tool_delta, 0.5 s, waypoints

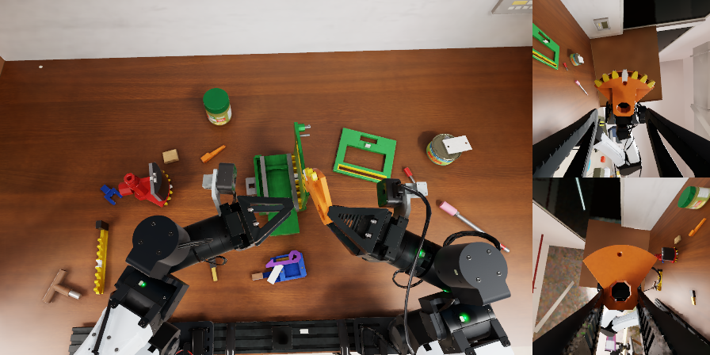R 97 484 124, -90 -7 43, -2 99 11, 40. L 25 486 136, 93 -3 36, 1 -99 -12, 59. Camera 785, -1 93 36, 100 1 0

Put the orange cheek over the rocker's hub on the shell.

R498502500500499501460 L499499500500500500499
